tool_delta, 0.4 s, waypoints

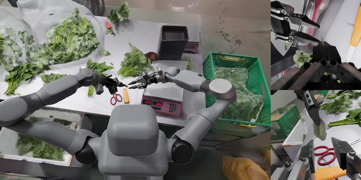R -35 923 518, -95 26 -17, -13 14 98, 32. L -72 903 512, 65 72 24, -69 69 -19, 3. Camera 1095, 0 88 47, 100 0 0

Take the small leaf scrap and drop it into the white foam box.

R494474449494477505501 L503530454499496493497
